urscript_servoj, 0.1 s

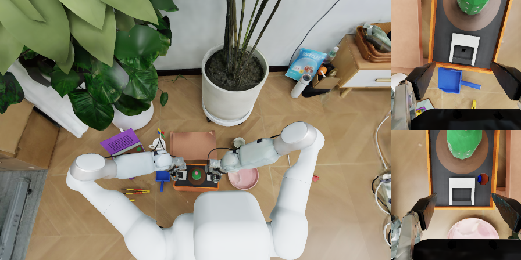R joints 41 68 -114 111 82 -22 3, 335 -32 223, 3 27 -96, 100 -10 0, 80. L joints -41 -43 112 -110 -53 31 18, 358 171 224, 3 -19 -98, -100 -4 -2, 79. Camera 44 59 1506, 41 0 -91, -5 -100 -2
servoj([0.7116, 1.1883, -1.9952, 1.9309, 1.4342, -0.3924, 0.0447]) # right
rq_move(51) # right
servoj([-0.7074, -0.7555, 1.9622, -1.9171, -0.9231, 0.5354, 0.3170]) # left
rq_move(52) # left

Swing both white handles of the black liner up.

servoj([0.7212, 1.2019, -2.0097, 1.9303, 1.4488, -0.3747, 0.0501]) # right
rq_move(52) # right
servoj([-0.7334, -0.8082, 1.9964, -1.9083, -0.9205, 0.4940, 0.3400]) # left
rq_move(50) # left
